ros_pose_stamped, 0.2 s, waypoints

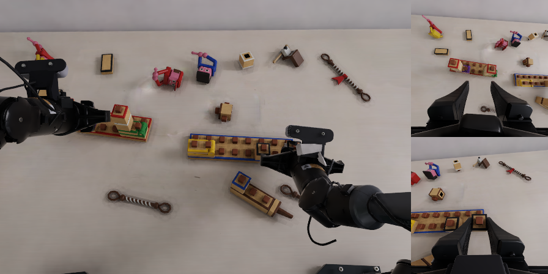R 295 -199 68, 74 -7 -67, -11 -99 -2, 31. L 326 241 178, 54 -11 -84, -7 -99 8, 46. Camera -4 8 698, 47 -1 -88, -2 -100 0
right_pose: {position: {x: 0.2954, y: -0.1990, z: 0.0676}, orientation: {x: 0.911, y: -0.056, z: 0.408, w: 0.015}}
right_gripper: {position: 0.0310}
left_pose: {position: {x: 0.3259, y: 0.2410, z: 0.1784}, orientation: {x: 0.958, y: -0.022, z: 0.281, w: 0.051}}
left_gripper: {position: 0.0463}

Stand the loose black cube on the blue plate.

right_pose: {position: {x: 0.2986, y: -0.1981, z: 0.0651}, orientation: {x: 0.908, y: -0.043, z: 0.417, w: 0.021}}
right_gripper: {position: 0.0000}
left_pose: {position: {x: 0.3290, y: 0.2408, z: 0.1862}, orientation: {x: 0.954, y: -0.022, z: 0.294, w: 0.052}}
left_gripper: {position: 0.0468}
